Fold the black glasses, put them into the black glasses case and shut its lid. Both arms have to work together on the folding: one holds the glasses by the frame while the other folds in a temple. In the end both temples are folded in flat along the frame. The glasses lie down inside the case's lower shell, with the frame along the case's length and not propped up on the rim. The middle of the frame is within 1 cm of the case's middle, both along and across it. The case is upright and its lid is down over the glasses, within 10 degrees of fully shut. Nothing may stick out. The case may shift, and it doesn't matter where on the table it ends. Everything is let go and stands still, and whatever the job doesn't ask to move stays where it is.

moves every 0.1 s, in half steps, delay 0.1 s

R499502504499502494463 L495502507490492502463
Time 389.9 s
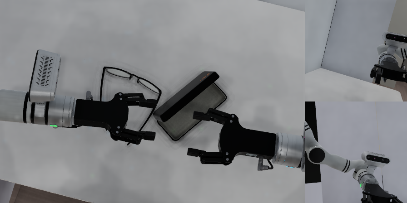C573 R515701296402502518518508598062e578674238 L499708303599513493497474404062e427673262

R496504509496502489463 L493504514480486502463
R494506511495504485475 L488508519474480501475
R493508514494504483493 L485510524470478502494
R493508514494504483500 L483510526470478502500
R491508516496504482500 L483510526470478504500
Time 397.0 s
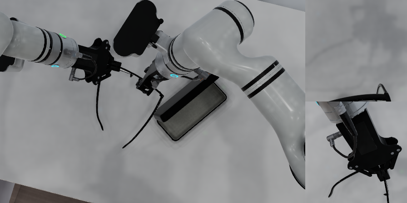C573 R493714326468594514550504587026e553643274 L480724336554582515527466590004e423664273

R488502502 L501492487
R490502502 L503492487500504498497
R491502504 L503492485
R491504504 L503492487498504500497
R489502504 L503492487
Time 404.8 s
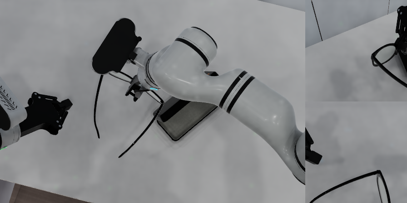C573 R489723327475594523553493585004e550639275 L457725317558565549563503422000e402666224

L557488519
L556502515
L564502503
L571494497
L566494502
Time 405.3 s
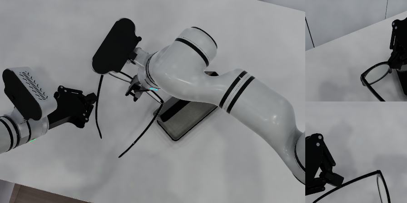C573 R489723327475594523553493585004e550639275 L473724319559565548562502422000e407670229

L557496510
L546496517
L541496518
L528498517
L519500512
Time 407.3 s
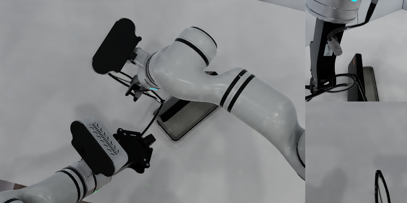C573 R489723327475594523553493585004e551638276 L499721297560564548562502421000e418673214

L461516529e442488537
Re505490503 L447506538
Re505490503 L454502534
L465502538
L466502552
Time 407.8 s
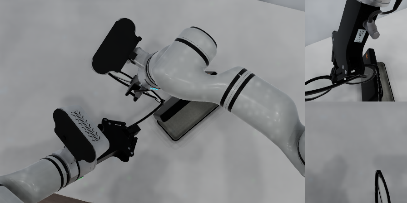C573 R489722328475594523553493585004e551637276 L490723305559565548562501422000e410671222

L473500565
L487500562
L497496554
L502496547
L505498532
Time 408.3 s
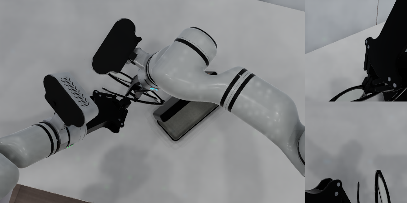C573 R489723327475594523553493585004e551637276 L486723319559564548562502421000e406670234

L505500523
L502500512
L501500506
L483500487e496498480
L466498473
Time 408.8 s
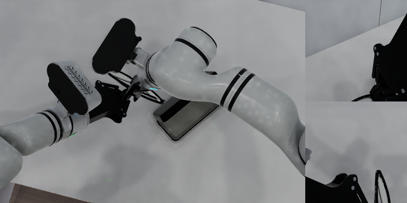C573 R489723327475594523553493585004e552637276 L486722321560564548561503421000e404668238

R512500491504490501497 L445496465498508500500
R527500484509480502497 L436492467500516500500
R530502489506486501497 L449496480498512500500
R542502485508482500497 L447496481496514501500
R547500472513470501497 L441488480500524502500e458448507
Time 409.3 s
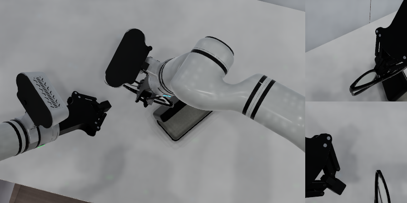C573 R493722324470592524540489591004e562638275 L475721313566564540551502414000e394659234

R547506482508482500497 L447492491498514502500e474466501
R550504483508482500497 L455492489496516499500
R551500471513470501497e580500473 L450490484500526500500
R571506467513468501497 L450486494500522500500
R571506469513468501497 L468490493498522500500
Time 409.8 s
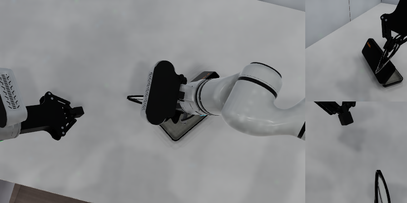C573 R505723316463589525515479597004e581639269 L462718310572564527533503406000e388652237

R571510467513468501497 L483492497498514500500
R569510467513468501497 L495496503
R569514467513470501497
R567516469513470503497
R566526472511468502497
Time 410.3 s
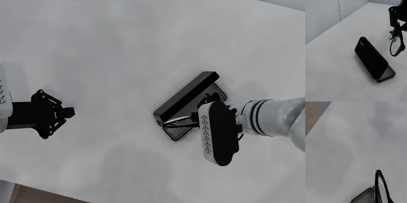C573 R522725308453585523483466593004e598640257 L460717310573565522528502404000e388650240

R564532476511470502497
R542542495511472504497e509542463
R522548508509476504497
R501538504505482505497
R491528504503484503497
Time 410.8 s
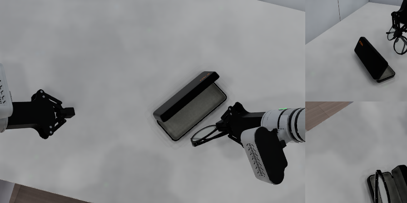C573 R532735307447583519461457581004e601646249 L460717310573565522528502404000e388650240

R486522511504484501497
R482516510505484503497
R483512508505486503497
R489510504502490502497
R487508505502490502497
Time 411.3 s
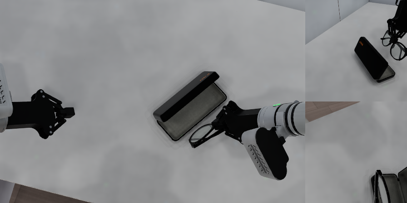C573 R530740310445582515452453574004e596651252 L460717310573565522528502404000e388650240

R489508506504488501497
R487508507504486501497
R487506507505488503497
R488502502503492503497
R493502497
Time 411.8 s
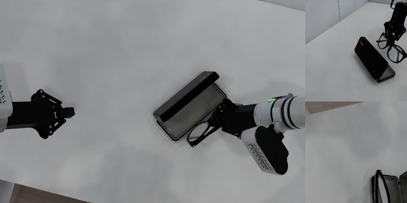C573 R528742312442581513445450567004e593653254 L460717310573565522528502404000e388650240

R496500499
hold
hold
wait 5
R488504513509500506497
R477508525519502512497
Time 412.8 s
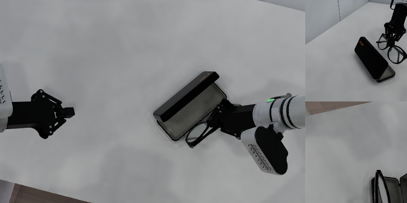C573 R527741313441579515445447564004e590656253 L460717310573565522528502404000e388650240

R468522533522504518497
R461530539527504521497
R465532528523506522497
R471530516519504521497
R481524508508504510497
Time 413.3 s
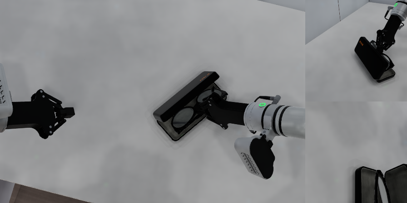C573 R521748322430563533456425550004e583665250 L460717310573565522528502404000e388650240

R480514502
R491504504500500502514
R500502500500500500507
R498500500
hold
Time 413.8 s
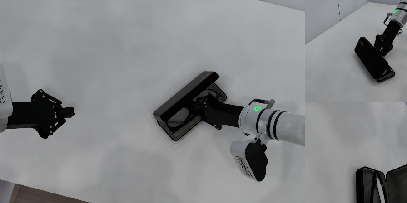C573 R518750322429562534458424551011e578668250 L460717310573565522528502404000e388650240

hold
hold
hold
R507492496
R515486493
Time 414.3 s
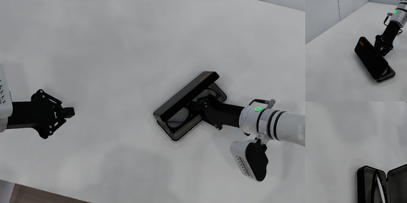C573 R518749322428561534459424550010e579668250 L460717310573565522528502404000e388650240

R527490490
R527492490
R520506479500500498490
R516524468500500498490
R504528481
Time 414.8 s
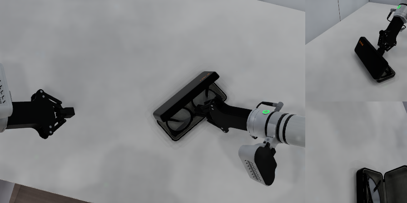C573 R522748318429562534458424550000e583668246 L460717310573565522528502404000e388650240

R495522503
R490510510
R489506506
R500498498
R507490492
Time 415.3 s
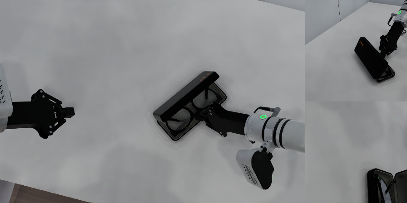C573 R521751318429562533458424550000e582668247 L460717310573565522528502404000e388650240

R525480484492500493500
R539472482487502486500
R538454488486500483500
R534448489481500479500
R520446498486498481500
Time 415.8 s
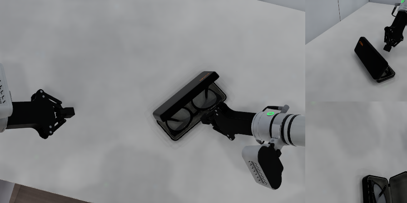C573 R525741313435572525453436561000e592661246 L460717310573565522528502404000e388650240

R511452502488496482500
R506476501494498489500
R505492505
R508506498
R506502501
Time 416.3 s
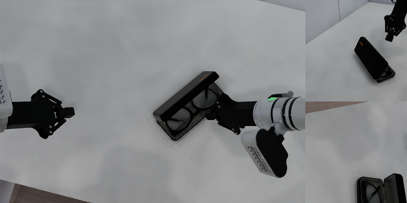C573 R526735314440577520448443563000e596652251 L460717310573565522528502404000e388650240

R506502501
R504502501
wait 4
R492496512
R482488522
R464480534
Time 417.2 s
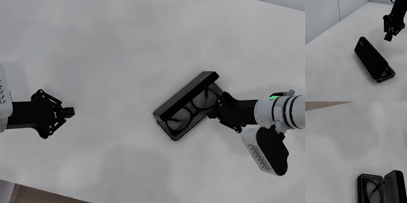C573 R526734316441578521448443564000e594652253 L460717310573565522528502404000e388650240

R456476542
R451478547
R451484547
R458504535
R464522524
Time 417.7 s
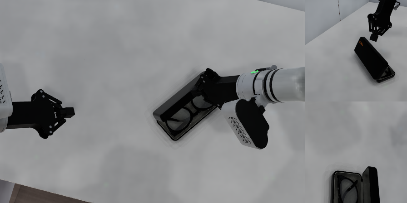C573 R517732328441578521448443563000e586651261 L460717310573565522528502404000e388650240

R485536499
R500536482
R517532472
R522528469
R522528471
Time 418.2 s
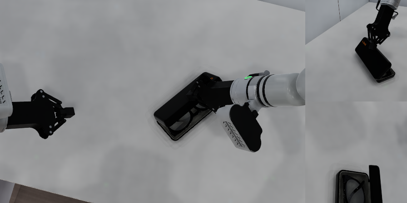C573 R518740324440577520448443563000e582655260 L460717310573565522528502404000e388650240

R523532475
R516534480
R511536483
R502524491
R495514497
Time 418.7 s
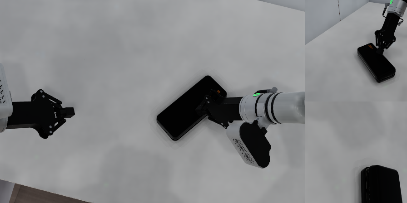C573 R523748319441578520447443563000e584659256 L460717310573565522528502404000e388650240

R494508499
R493506497
R495490497 L500500500500500500540
R495476497 L500500500500500500540
R508458500500500500540 L500500498500500500540
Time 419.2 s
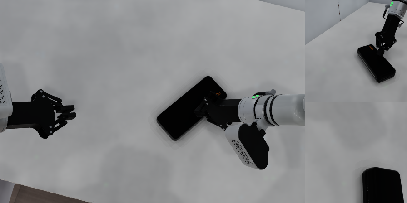C573 R521747319440577520448443564000e585658256 L460717310573565522528502404028e388650240

R518448500502500500540 L500500500500500500533
R538452496502500500540 L500500500500500500520
R550464494500500500533 L500500500500500500509
R548470496500500500520
R532474495500500500510
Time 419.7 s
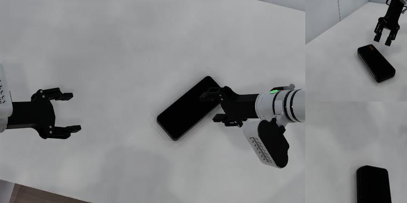C573 R530736318440577521448443563060e593653253 L460717310573565522528502404061e388650240

R526482497
R524488497
R520490498
R516492497
R512492498
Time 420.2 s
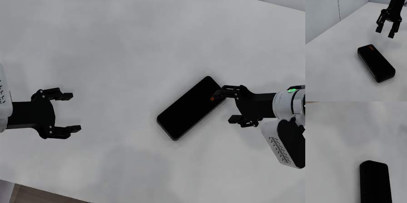C573 R536733317440578521448443564061e597651251 L460717310573565522528502404061e388650240

R512492498e501506494
R510492498e501506494
R509496496
R505498497
hold
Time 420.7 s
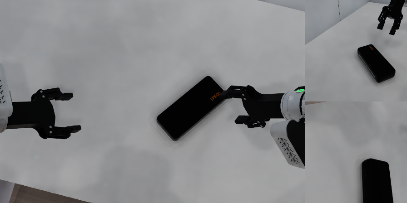C573 R539732317440578521448443563061e598651250 L460717310573565522528502404061e388650240

hold
hold
hold
hold
hold
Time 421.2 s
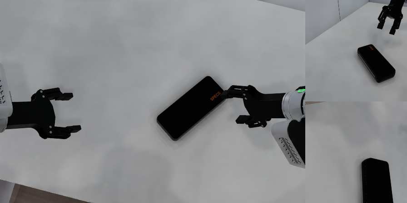C573 R539732317440577521448443563061e598651250 L460717310573565522528502404061e388650240

hold
hold
hold
hold
hold
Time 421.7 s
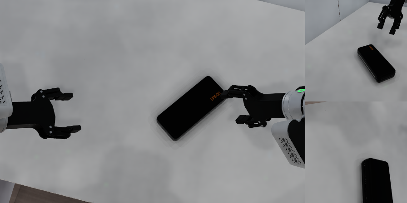C573 R539732317440577521448443563061e598651250 L460717310573565522528502404061e388650240

hold
hold
hold
hold
hold
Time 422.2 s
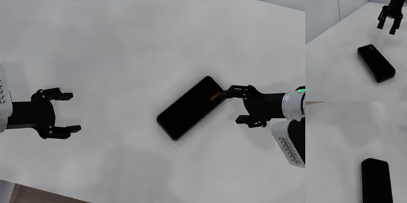C573 R539732317440577521448443563061e598651250 L460717310573565522528502404061e388650240

done
